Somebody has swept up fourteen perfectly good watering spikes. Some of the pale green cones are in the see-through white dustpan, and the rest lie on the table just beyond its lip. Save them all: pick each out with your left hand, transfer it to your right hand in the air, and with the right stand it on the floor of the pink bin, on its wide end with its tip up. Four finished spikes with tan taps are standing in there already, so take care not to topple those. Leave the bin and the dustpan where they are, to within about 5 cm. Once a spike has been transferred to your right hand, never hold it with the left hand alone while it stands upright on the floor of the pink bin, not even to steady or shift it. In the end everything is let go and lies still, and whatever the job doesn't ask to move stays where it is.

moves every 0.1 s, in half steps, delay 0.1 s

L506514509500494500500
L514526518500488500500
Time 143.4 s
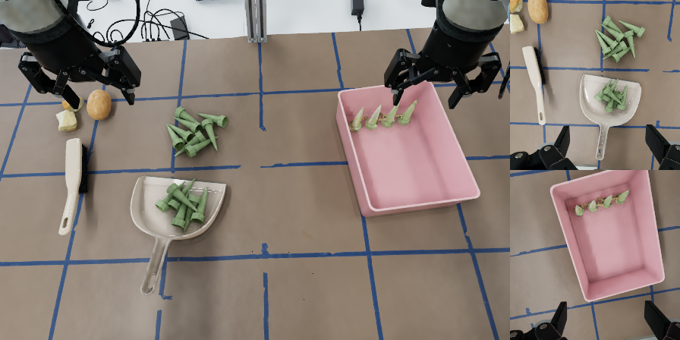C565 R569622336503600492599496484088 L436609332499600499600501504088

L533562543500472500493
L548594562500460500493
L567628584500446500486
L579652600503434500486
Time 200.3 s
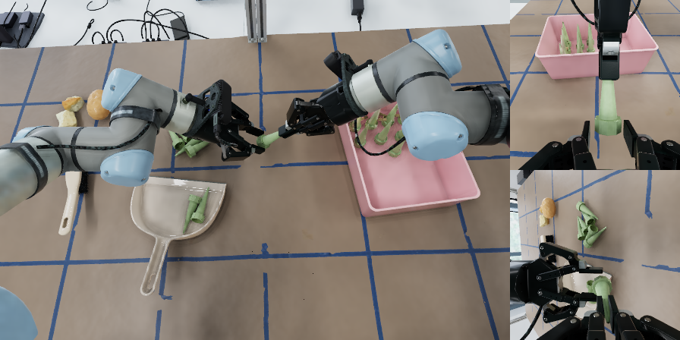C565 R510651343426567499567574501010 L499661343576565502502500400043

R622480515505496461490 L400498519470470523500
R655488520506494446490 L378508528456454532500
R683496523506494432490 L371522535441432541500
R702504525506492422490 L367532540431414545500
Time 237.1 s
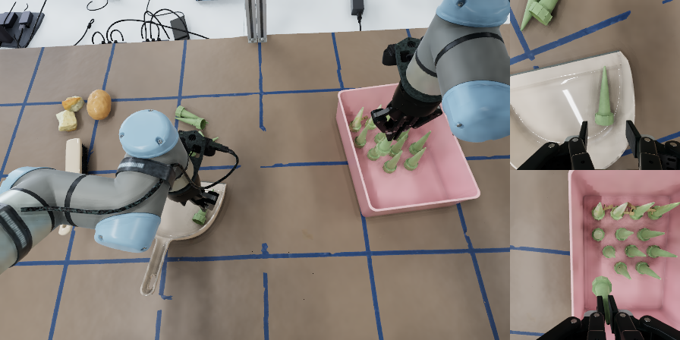C565 R567652339500600500599500511009 L460677312500600500594500466048

hold
R500514500 L502510504500502500493
R499524502 L504520505500502500493
R500556503 L507544508500502500484
R499582504 L507566508500502500484
R499610504497500500491 L507580508500502500487
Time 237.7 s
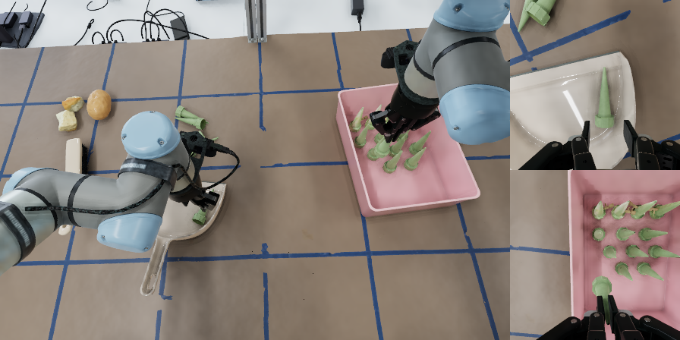C565 R567655339500600500599500511009 L460680312500600500594500466042

R499628502 L504586505500500500489
R499628502 L502578504500500500495
R500622500 L502568501
R500598500 L502552501
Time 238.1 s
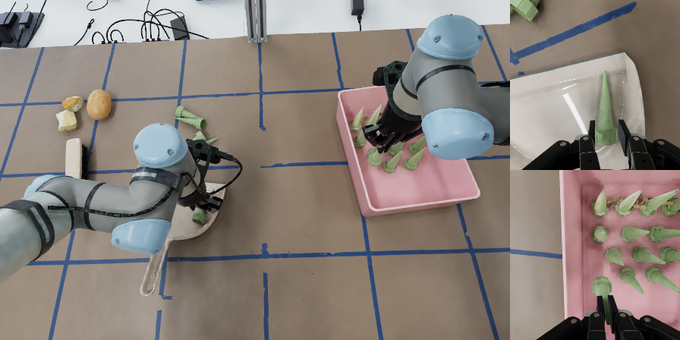C565 R567671339499600499599501511009 L460690313500600500594500465030

R500576500 L500538500
R500552500 L500526500
R500536500 L500516500
R500522500500500500523 L500508500500500500470
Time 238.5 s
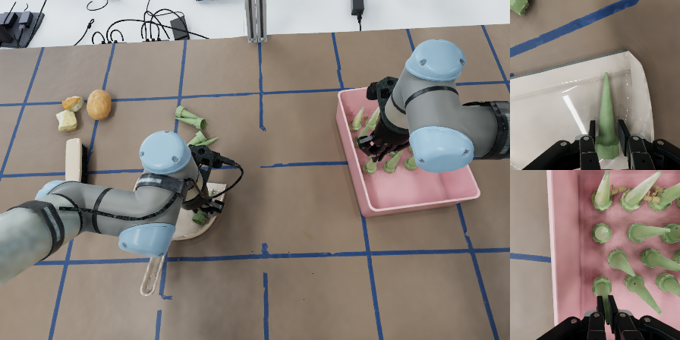C565 R567679339499600499599501511009 L460694313500600500594500465030

R500514500500500500523 L500504500500500500470
R500508500500500500523 L500502500500500500470
R500506500501500498523
R502504501501500498515 L500500500500500500481
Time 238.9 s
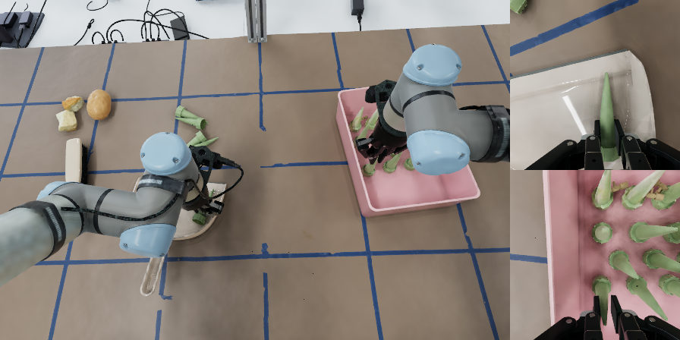C565 R567681339499600499599501511031 L461695313500600500594500465019

L500500500500500500481
L500500500500500500481
hold
hold
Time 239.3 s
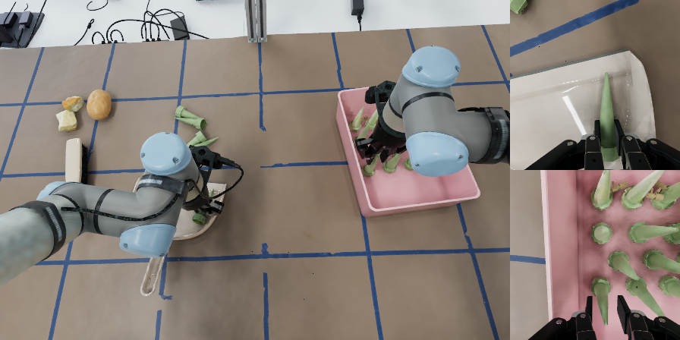C565 R567681339500600499599500511032 L461695313500600500594500465019

R498490499 L500492500
R498480499 L500484500
R497446500 L503456502498502499490
R496414502500500503500 L506428505500504497490
R475382503499500514500 L529400522501520486490
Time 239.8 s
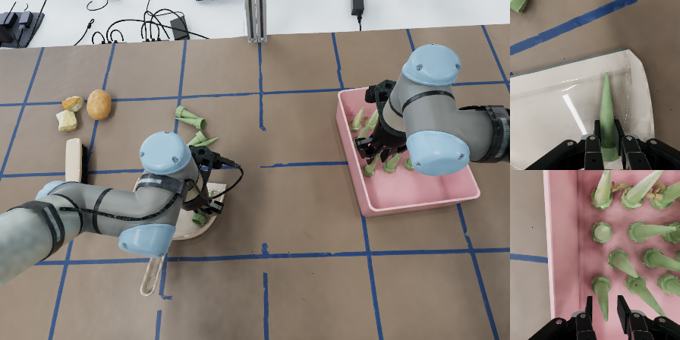C565 R567678339500600499599500511032 L461692313500600500594500465019

R451360505501502526500 L547384533502536474490
R406360509500504550500 L580384556508562456490
R366364511500508570500 L607388574515582441490
R329376513497510590500 L629396588526596429490
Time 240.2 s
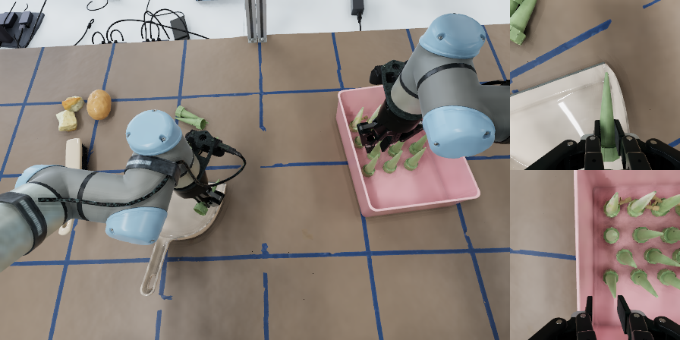C565 R561665340490599499599510510032 L466681316510600499587491452019

R305382515495512602500 L640402596536606422490
R301392517493512605500 L648406602546608419490
R305396518494512604500 L650408604557606418490
R340416516495508586500 L644412602563598420490
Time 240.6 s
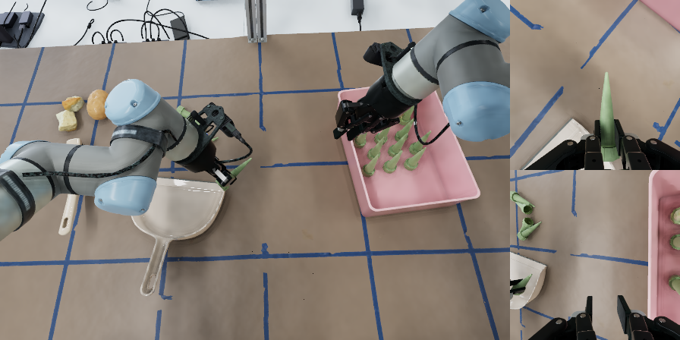C565 R536650341447585498585553505032 L485669329544590500548477416019

R374432514495506569500 L637416597567588425490
R417454510498504546500 L611430579559568439490
R451472505497502528500 L587442564550552450490
R473484502499502514500 L556460542533534467490
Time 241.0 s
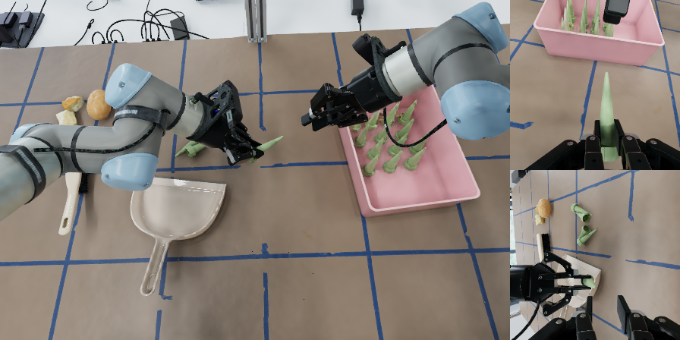C565 R522643343428569498569572502032 L499661338567574501514489402019

R487492500500502507500 L532474527520520480490
R494496501 L516484515511510488490
L507490510506504495490
L502494507
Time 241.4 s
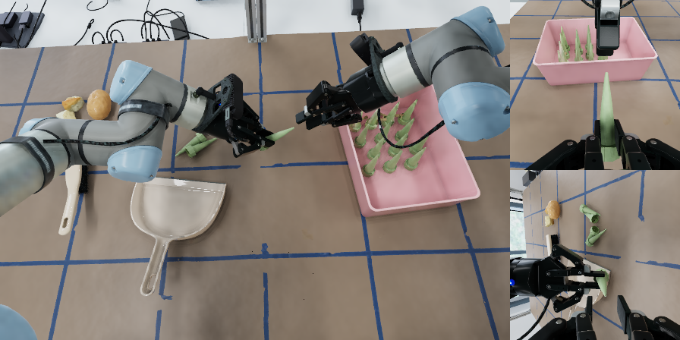C565 R520642343425566498566575501032 L505657342575566501502499400019

L501494506
L499496504
hold
hold
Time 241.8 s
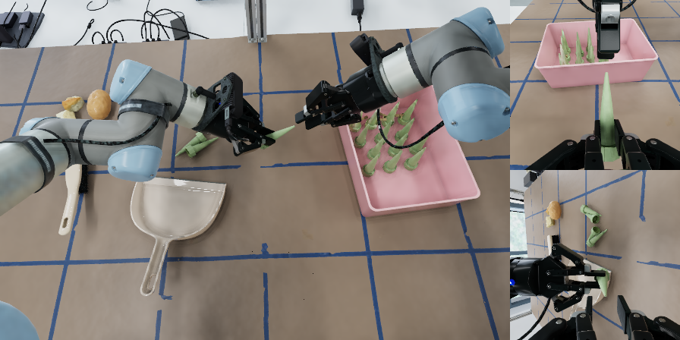C565 R519642343424565499565576501032 L505657343575566501502500400019

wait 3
R493508500
R486514499
R467530500
R450546500
R443554499
